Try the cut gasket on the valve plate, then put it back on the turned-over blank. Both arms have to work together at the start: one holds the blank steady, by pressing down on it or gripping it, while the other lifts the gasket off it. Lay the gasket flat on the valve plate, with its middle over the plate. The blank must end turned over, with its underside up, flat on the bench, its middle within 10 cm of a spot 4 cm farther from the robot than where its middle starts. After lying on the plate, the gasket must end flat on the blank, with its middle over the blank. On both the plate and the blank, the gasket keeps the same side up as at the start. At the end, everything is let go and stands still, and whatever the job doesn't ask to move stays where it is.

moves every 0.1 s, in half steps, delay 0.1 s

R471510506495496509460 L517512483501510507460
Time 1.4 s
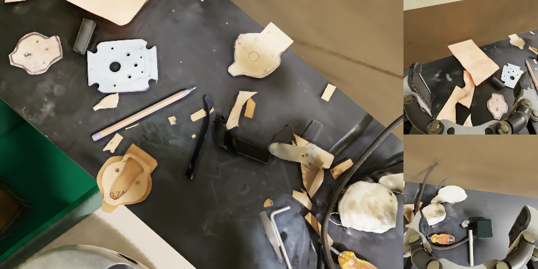C578 R582650244546558567583499444121e549661139 L436647337587527541544497410121e381667242

R443520513493490519460 L534524466501518517460
R440516519494490518460e526478507 L537526464501518517471e454474494
R440514516493490516460e534470503 L537524464501518517491e446468495
R439518512492490515460 L536532459501520520500
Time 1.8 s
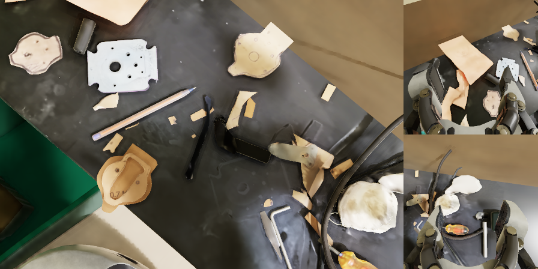C578 R572654246534566567586507449072e551659141 L442651332588535533534502406081e376664242

R436518514493490516460 L539528459501520517500
R432520518493490519460e530472514 L538528461501520517500e465472511
R433520517491490518464e534466513 L539528459503520519500e459466516
R442520515490490516479 L538530458501520520500
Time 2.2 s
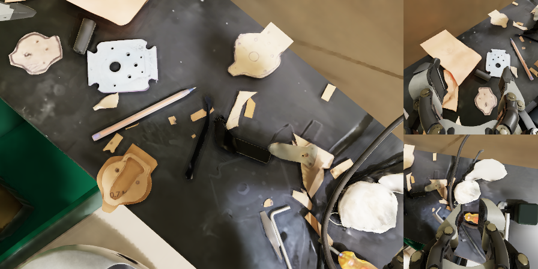C578 R558658249520574565588516455013e556655144 L449657324587545521521506402080e370660243

R438520516491490518500 L538528458500520518500
R433522517493490519500e515488527 L536528459501520517500
R433522517491490518500e513488525 L536526459501520517500e476470531
R438522516491490518500 L532526455501520517500e470464533
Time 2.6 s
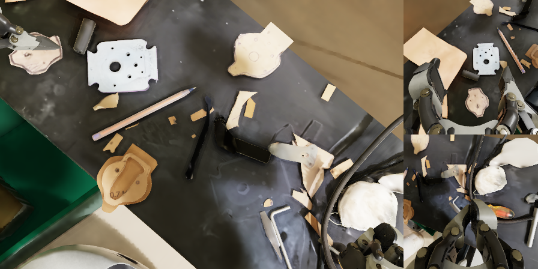C578 R544663252505579561588525459000e559653149 L457662316582556510506509401080e366656248

R433522517493490519500 L527530451503522519500
R433524517491490521500e503500531 L527530451501520517500
R432526518491490521500e506494529 L524530451501520517500
R439526517491490518500 L521528451501522517500e482464538
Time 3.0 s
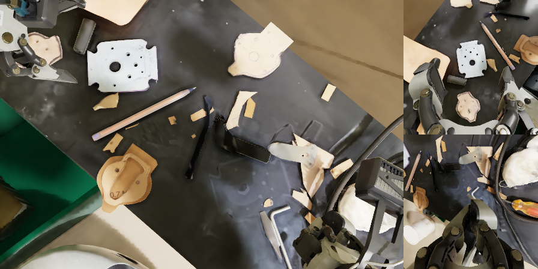C578 R531668255489583555586535464000e559653155 L462668307575566500491509401080e362650254

R435526516491490518500 L519528451501520517500e482458544
R433526517493490519500 L516530447503520519500
R430528517491490521500e495504528 L516530445503520519500
R432530515491490521500e499498527 L514528449501520517500
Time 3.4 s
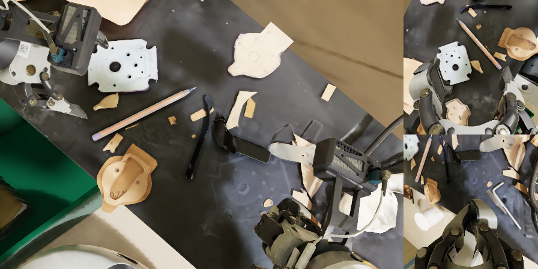C578 R517673258474583549583545467000e557655161 L466674297566575491477509403080e360644262

R439528515491490518500 L514526449501520517500e504464554
R435528516491490521500 L514528449503520519500e509460560
R432528515491490521500 L514528449503522519500
R431530514491490521500e485508528 L514528449501522517500
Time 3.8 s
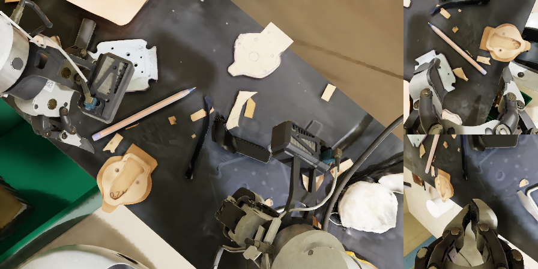C578 R505679261460581542578554470000e554657166 L469680286554583483463506407080e361638272

R436528514493490519500e491504526 L515522453502520514500
R452524511493492514500 L513518460502516512500e528492539
R461518509493494511500 L511514467501512510500e524488535
R475510505497496505500 L504508483501508507500
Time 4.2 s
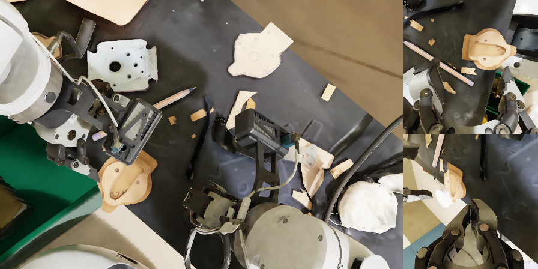C578 R493684264448578535573562471000e551659171 L471685278543588478451502413080e367637279

R480508504496496508500 L506508485501508507500
R477508504496496511500e503494510 L504512483501508507500
R478510505495496509500e506492510 L509510479500508506500e519492523
R490510503497496505500 L506508485500508506500e517482527
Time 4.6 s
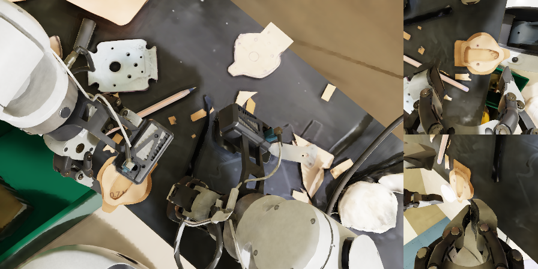C578 R488686264441575531570566472000e550660174 L472687274537590476446499416080e371638283

R490506503498498504500 L502506490502506506500
R487504503497498505500 L502506490501504504500
R486506502497496505500 L504506489501506504500
R486506502498496507500 L504506489501506504500e515486521
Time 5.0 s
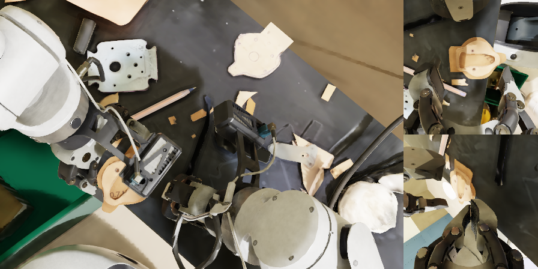C578 R486687265438574528568568472000e549659175 L473688272533591475443498418080e374637286

R488504502498498504500e505492506 L504506489500504503500e512478524
R493504501e509490505 L499504498
R503504500
R503502500
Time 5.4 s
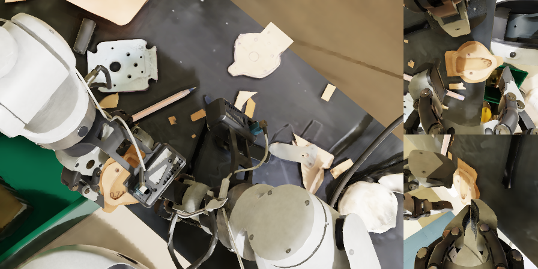C578 R484687265436572527567569473000e550659176 L474689270530592474441497419080e376635289

hold
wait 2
R491514505498498501500 L502506496
R484522508 L504510492498498501500
R482518507 L502510490
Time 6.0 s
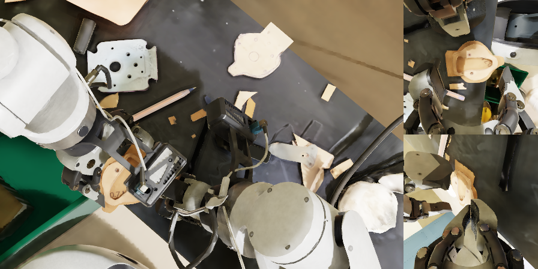C578 R483689266436572526567569472000e549659177 L474690270530592475441497419080e376635289

R485516504501496502500 L500512494e501488507
R488516505 L500514494501498502500e501484510
R488516502 L499512498
R490508501 L500506497
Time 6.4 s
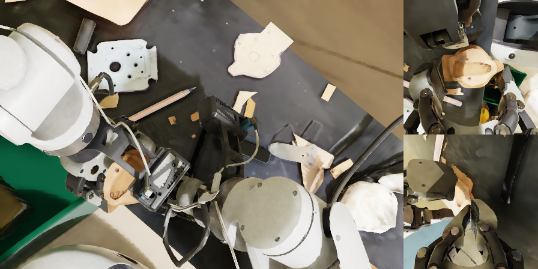C578 R481692267435572525567569473000e548660178 L474692268530592475443496418080e377634290

R494508500 L502506499
R496510501500498500500e504496505 L502510499
R496510501e504494505 L500510497
R500506500 L499508496e498490504
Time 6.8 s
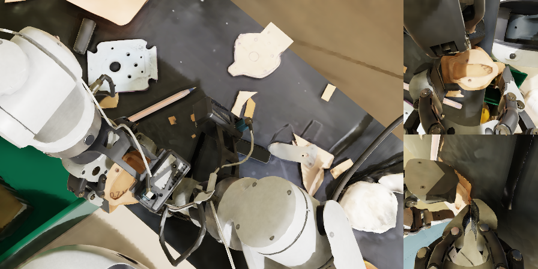C578 R480694267435572525567570473000e547660178 L474694269530592475443497418080e377634290

R501506502 L500508497e498488507
R501506502 L498506504500500500495
R501506502 L498506504500498500495
R501506502 L498506501501498502494
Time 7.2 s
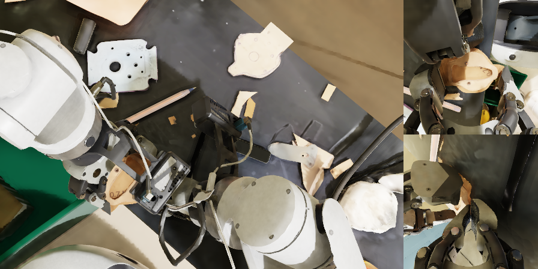C578 R480695267435572524567570474000e548659179 L475694268531592475443497418077e377633291

R501506502 L497504500
R503506500 L494504500501500502494
R503506500 L495504497
R501506502 L495504497498502501493
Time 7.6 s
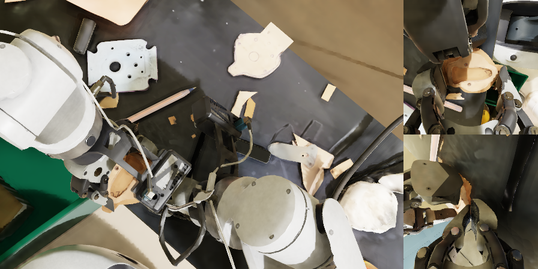C578 R480695267435572524567570474000e548659179 L475694269531592476443497418072e377633291

R501506502 L495504497498502501493
R501506502 L495502497498500501488
R503506500 L495502497500500503488e500490506
R503506500 L495502497500500503488e501490507
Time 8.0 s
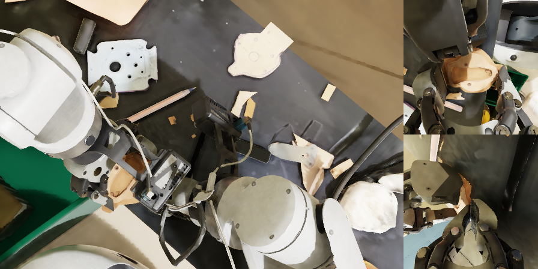C578 R480695267435572524567570474000e548659179 L475694269531592475443497418072e377633291

R501506502 L495504497
R501506502 L496504498
R501506502 L496502498
R503506500 L496502498
R503506500 L496502498
R501506502 L497502497
R501506502 L497502497
R503506500 L496502498
R503506500 L496502498
R501506502 L497502497
R501506502 L497502497
R503506500 L496502498
R503506500 L493490501
R501506502 L490476503
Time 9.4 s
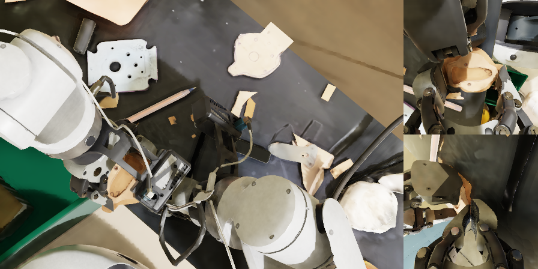C578 R480695267435572524567570474000e548659179 L474694268530592475443497418072e377631291

R501506502 L490458519502516499490
R503506500 L491446533503530497490
R503506500 L497454555503530497490
R501506502 L501466567503530497490
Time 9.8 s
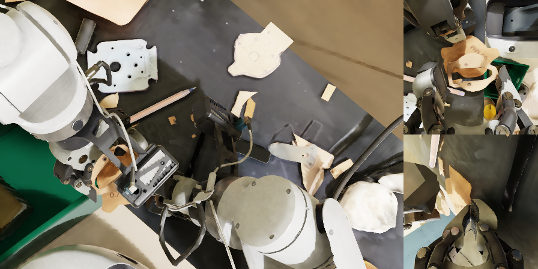C578 R480695267435572524567570474000e548659179 L471687271526592470431495427072e377627293

R506484498 L504480573503530497490
R510462494 L508488572503532497490
R514452491 L503494581504526499490e557270562
R509472498 L495494562506524500490e560274549
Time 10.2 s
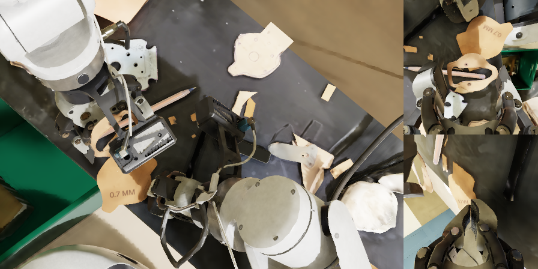C578 R481691266435572524567569473000e549658178 L473684280521591465418497443072e382621298

R510476497 L480494595507530502490e584254534
R505484496 L471494624508538504490e606252518
R503490500 L458490650511544507490e612278506
Re511490501 L446486647513532510490e589312491
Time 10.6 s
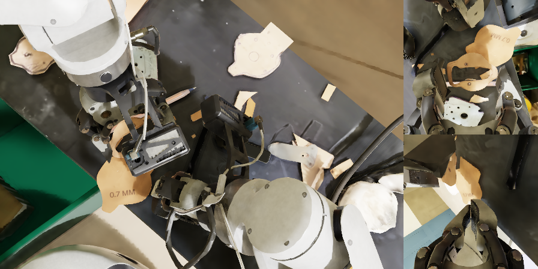C578 R483687266435572524567569474000e551657178 L479686281519589460410500457071e393601305

Re511488501 L439480629515522511490e566348482
L449478601513512510490e544388478
L472488576509512505490e537444488
L494498552504518502490
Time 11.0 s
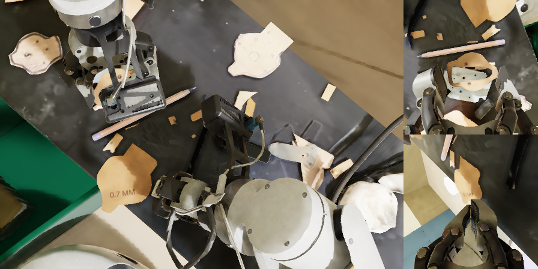C578 R483687266435572524567569474000e552656178 L472684298510592462405498470071e404580304

L502504543503518500490
L503502529502512499490
L502504522502512499490e540478492
L503506519502512499490e549472490
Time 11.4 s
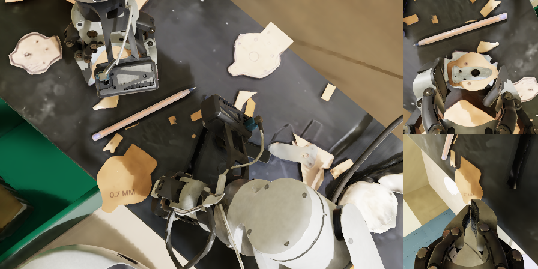C578 R483686266435572524567569474000e552656178 L471686304506592462402498481071e410579304

L495504519503510500490
L499504517502508499490
L499504514500508500490e530488493
L500504513500510500490e536486490
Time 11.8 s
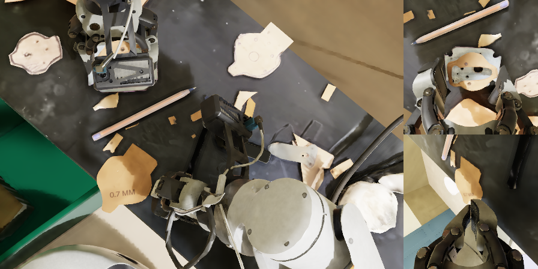C578 R483686266435572524567569474000e552655178 L471687307504592462401499488071e417577303

Re508492501 L497502515503510500490
Re508492501 L499500511
L500498506
L501496504e509492495
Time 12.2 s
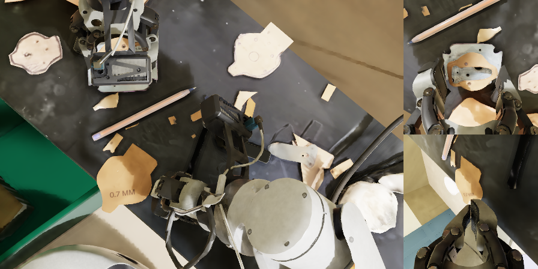C578 R483686266435572525567569474000e553655178 L471689309501593462400499493071e421576302

L501496504e509492495
L501494504
L503492503
L501494502
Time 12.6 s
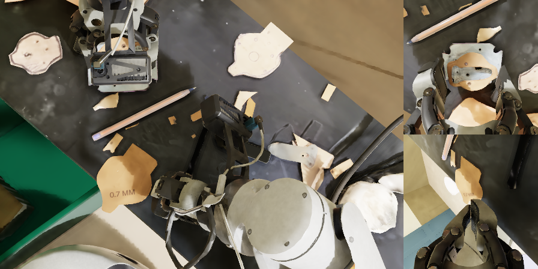C578 R483686266435572525567569474000e553655178 L471689309501593462400499493071e422575302

hold
hold
hold
hold
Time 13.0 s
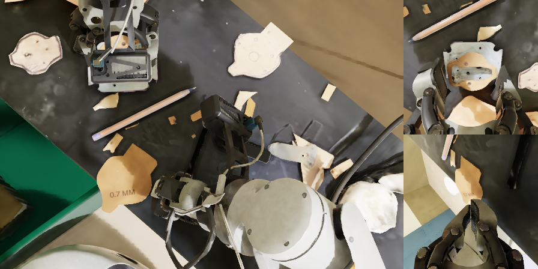C578 R483686266435572524567569474000e553654178 L471688309502593462400499493071e422575302

hold
L499516496
L498532494500498500494
L498532494
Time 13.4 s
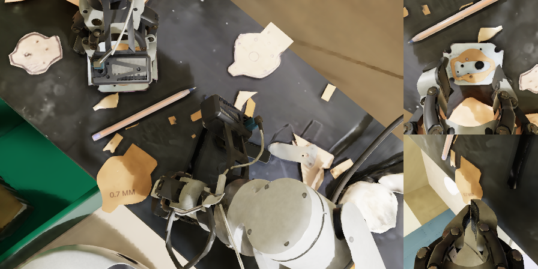C578 R483686266435572524567569474000e553654179 L471690309502593462400499493060e422575302

L500522497
L500500500
L500500500
hold
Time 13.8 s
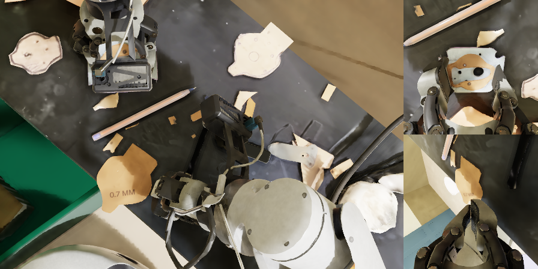C578 R483686266435572524567569474000e553654179 L471693308502592462400499492060e423577303

hold
hold
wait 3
R496502501504488492500 L500478500494496500522
R493502501506474485500 L500454500490494501522
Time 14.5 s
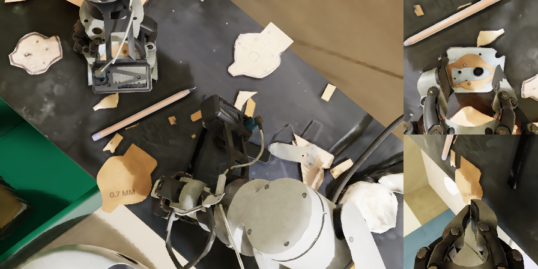C578 R483687265435573524568569475000e553654179 L471692307502592461400499492063e422577302

R490500503507472484500 L497434505487488500514
R492500506506478485500 L494426505484484500500
R493500504505480488500 L492432506484484500500e493470488
R493500504505480488500 L490432506483486501500e497468484
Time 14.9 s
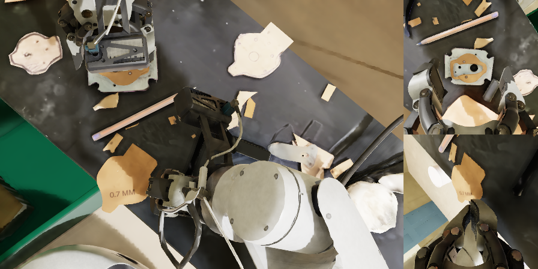C578 R481687266440578516578562491000e554649186 L470680306506587451401497484081e419573301

R493500504504480486500e507462536 L484430503483486501500
R493500504505480488500e508458535 L484434506486486502500
R495500504507476484500 L484442503483482501500
R493502504507476484500 L487452503480482501500e505484491
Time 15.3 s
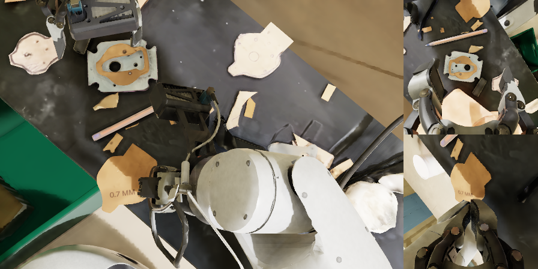C578 R480687266445583510584554505000e555642192 L467666306510580441404493474081e417568299

R491498505505482488500 L490466503484486500500e516486492
R493500504504480486500 L495486507496494501500
R493502504506472482500e495450541 L498496504
R488500505507468481500e493442545
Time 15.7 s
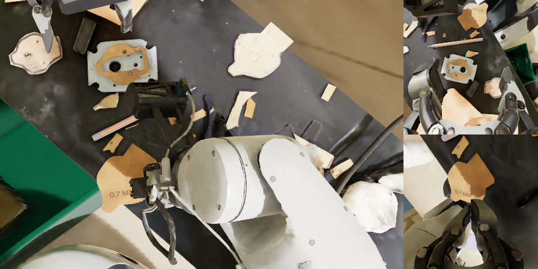C578 R479688266453588505587545521000e554637198 L465661306515574435406491468081e418566298

R492500506509470479500 Le519492495
R491502505509470479540 Le522490492
R490502503507470481540 L497498503
R487500503507470481540e478446539
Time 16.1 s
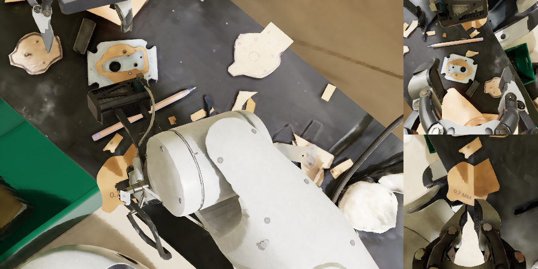C578 R477688267465594502585531542018e551628206 L465661306515575435406491468081e420565297

R488500505507470481540e477438538
R494500505509468479540
R491502505509468479540 Le519494495
R490502503509470479533 Le519494495
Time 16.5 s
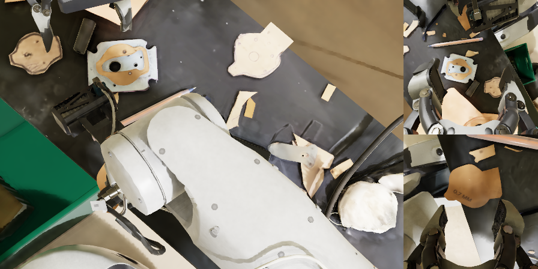C578 R476689267477597500577518562076e546618213 L465661306515574435406491468081e420565297

R488500505507470481520e465448530
R490500503507470481508e462442529
R495500507509468477500
R494500502505480488500
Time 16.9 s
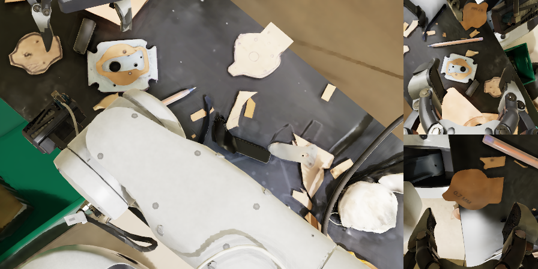C578 R474689268490600502563504578102e540611218 L465661306515575435406491468081e422564296

R493500501502494496500
hold
hold
hold
